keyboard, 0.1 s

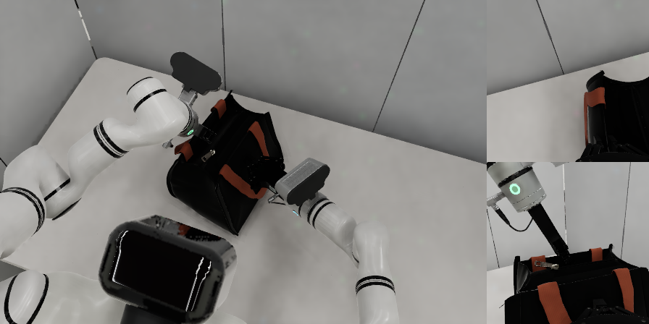R 14 880 530, -61 31 73, 76 0 64, 0. L -91 852 588, 13 87 47, 84 15 -52, 14. Camera 1012, 0 86 51, 100 0 0

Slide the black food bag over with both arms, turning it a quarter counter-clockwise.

R> a5 w1 k1 L> a6 s2 q2 x14
